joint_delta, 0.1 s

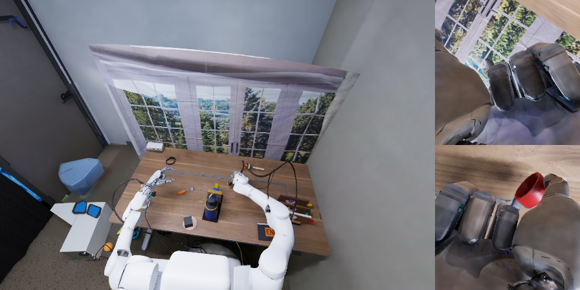R joints 11 -32 -84 -78 16 -53 11, 674 -134 73, -14 29 -95, -80 54 28, 41, tips -47 -144 227, -46 -198 228, -17 -148 123, 4 -150 118, 19 -160 112. L joints 56 37 -3 -79 -8 -29 -17, 598 266 240, 29 -90 -34, 95 31 0, 69, tips -77 120 226, -79 203 225, -34 144 124, -13 145 122, 3 152 113. Camera -98 -29 1280, 69 1 -72, 5 -100 4

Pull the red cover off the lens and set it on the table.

R513495429454431483476459 L500500500500500500500503t500500500i500500500
